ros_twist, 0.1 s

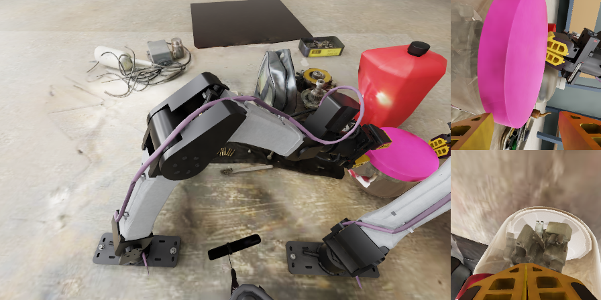R 250 -517 112, 25 33 -91, -95 -10 -30, 0. L 217 -337 147, 7 -94 -33, 7 -32 94, 49. Camera -107 5 553, 61 4 -79, 5 -100 -1

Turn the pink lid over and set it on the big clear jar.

right_twist: {linear: {x: -0.004, y: 0.000, z: -0.005}, angular: {x: 0.00, y: 0.00, z: 0.00}}
right_gripper: {position: 0.000}
left_twist: {linear: {x: -0.020, y: 0.105, z: 0.072}, angular: {x: 0.13, y: -0.03, z: -0.02}}
left_gripper: {position: 0.057}
